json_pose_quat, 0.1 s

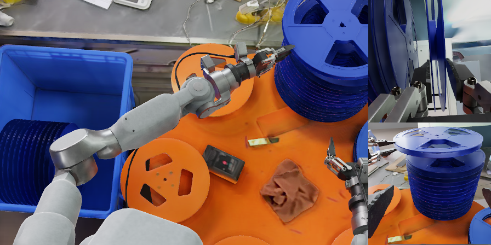R 539 -315 398, 92 29 -27, 29 -96 -3, 100. L 761 -107 356, 73 -68 -1, 1 -1 100, 18. Camera -24 -82 1567, 36 13 -92, 34 -94 0
{"right": {"position": [0.539, -0.315, 0.398], "rotation": [0.102, -0.788, -0.107, -0.597], "gripper": 0.100}, "left": {"position": [0.761, -0.107, 0.356], "rotation": [0.643, 0.652, 0.284, 0.283], "gripper": 0.018}}

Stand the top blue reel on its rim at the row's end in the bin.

{"left": {"position": [0.761, -0.109, 0.360], "rotation": [0.647, 0.649, 0.283, 0.283], "gripper": 0.000}}
